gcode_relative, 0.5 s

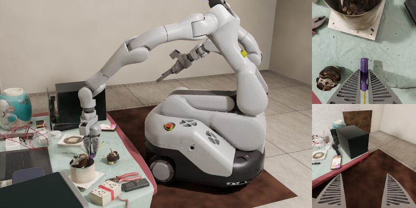R 348 -283 295, 79 -3 -62, -1 -100 3, 119. L 520 386 52, -1 -1 -100, 99 11 -1, 19. Base. Camera -269 1819 913, 28 -90 -34, -96 -30 0

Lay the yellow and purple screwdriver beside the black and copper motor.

T2 G91 G1 X-1.7 Y7.8 Z-9.1 A0.0 B-0.4 C-7.1 S0.0
